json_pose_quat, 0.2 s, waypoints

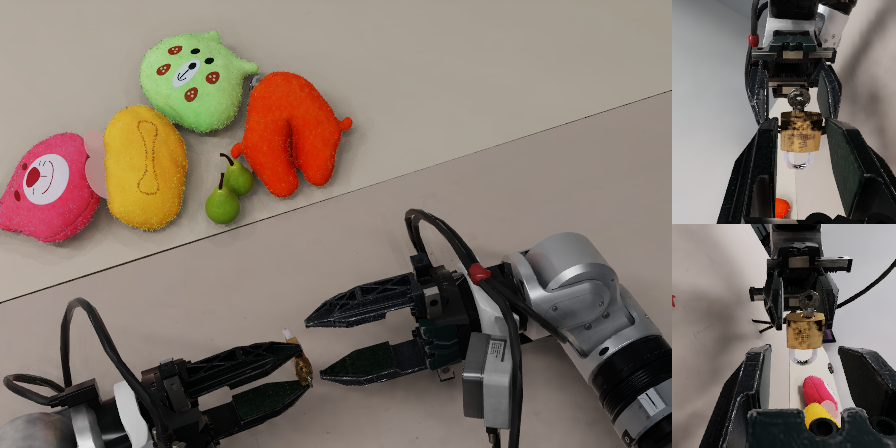R 280 -30 100, 14 99 -9, 48 1 88, 40. L 272 -1 105, -1 -100 -1, -48 1 -88, 24. Camera 76 47 682, 44 -18 -88, -38 -93 0
{"right": {"position": [0.280, -0.030, 0.100], "rotation": [0.116, -0.230, -0.702, -0.664], "gripper": 0.040}, "left": {"position": [0.272, -0.001, 0.105], "rotation": [0.176, 0.174, -0.689, 0.681], "gripper": 0.024}}

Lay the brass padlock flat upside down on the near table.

{"right": {"position": [0.283, -0.025, 0.101], "rotation": [0.111, -0.238, -0.700, -0.665]}, "left": {"position": [0.273, -0.001, 0.107], "rotation": [0.175, 0.174, -0.688, 0.682], "gripper": 0.000}}
